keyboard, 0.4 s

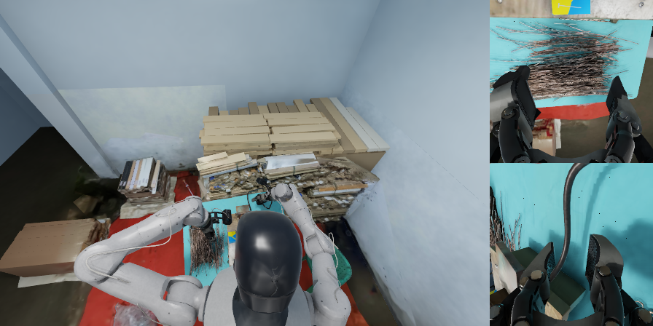R 81 1054 634, -65 73 19, 75 59 29, 35. L -137 926 376, 25 97 4, 15 0 -99, 76. Camera 1128, 1 74 67, 100 -2 0

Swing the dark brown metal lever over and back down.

R> a4 f4 w1 x1 L> a7 r2 s1
